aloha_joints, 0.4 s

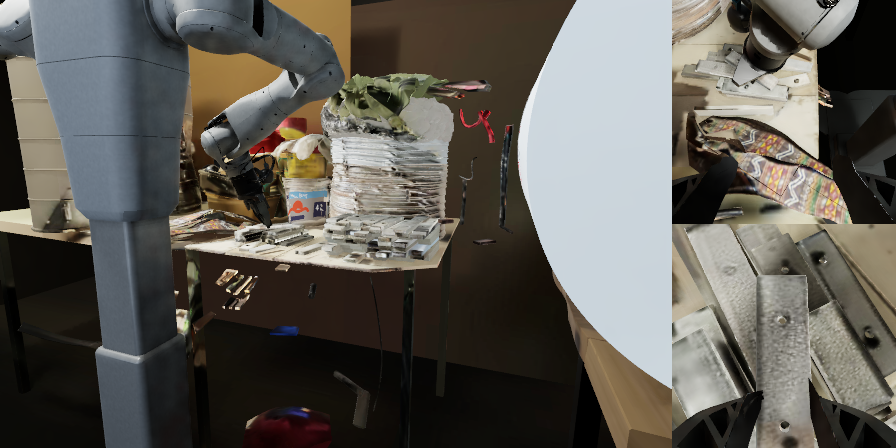R joints -6 -78 -28 -95 160 -41 -74, 395 -34 50, 32 -26 -91, -63 -78 0, 29. L joints -58 -9 52 -108 -46 20 -78, 336 221 328, 0 -58 -81, -100 1 -1, 59. Camera -545 -608 248, 92 36 -18, 36 -93 0
[-1.011, -0.150, 0.914, -1.888, -0.808, 0.350, -1.363, 0.72, -0.111, -1.363, -0.488, -1.659, 2.798, -0.709, -1.292, 0.36]

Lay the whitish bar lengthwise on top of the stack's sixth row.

[-1.011, -0.150, 0.914, -1.888, -0.808, 0.350, -1.363, 0.73, -0.115, -1.366, -0.488, -1.652, 2.797, -0.711, -1.290, 0.00]
